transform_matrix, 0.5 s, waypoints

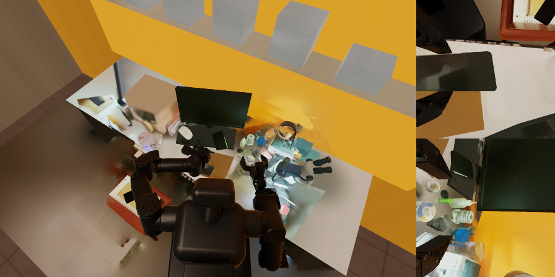R 476 -239 115, 94 13 -31, 14 -99 0, 108. L 409 77 43, 0 1 -100, 91 -41 -1, 76. Camera -182 -6 1334, 53 3 -85, 4 -100 -1
right matrix: 0.303 0.141 0.943 0.476 0.044 -0.990 0.134 -0.239 0.952 0.001 -0.306 0.115; gripper: 0.108
left matrix: 0.412 0.911 -0.004 0.409 0.911 -0.412 0.008 0.077 0.005 -0.007 -1.000 0.043; gripper: 0.076

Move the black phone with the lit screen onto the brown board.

left matrix: 0.317 0.948 0.005 0.397 0.948 -0.317 0.005 0.053 0.006 0.003 -1.000 0.032; gripper: 0.057
